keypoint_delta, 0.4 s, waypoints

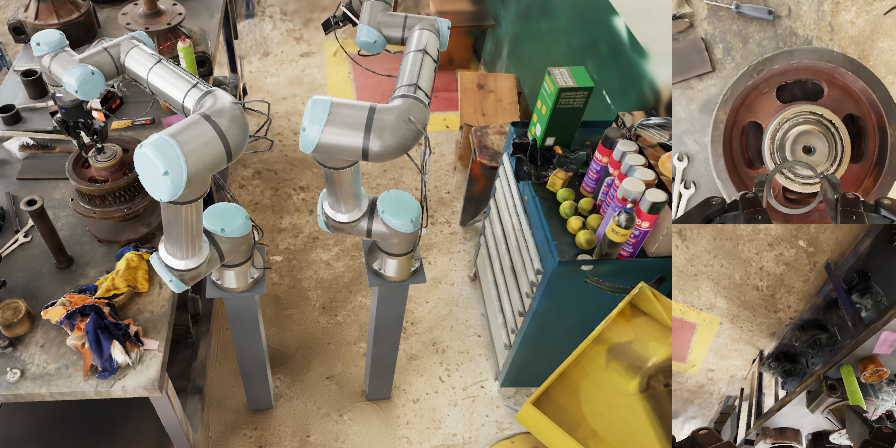R 13 882 1545, -38 72 58, -85 -2 -53, 88. L -633 1015 1175, 0 100 0, 96 0 -29, 48. Camera 1317, 0 74 67, 100 -1 0

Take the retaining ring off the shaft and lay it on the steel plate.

R500500500 L358532610458499502543499497
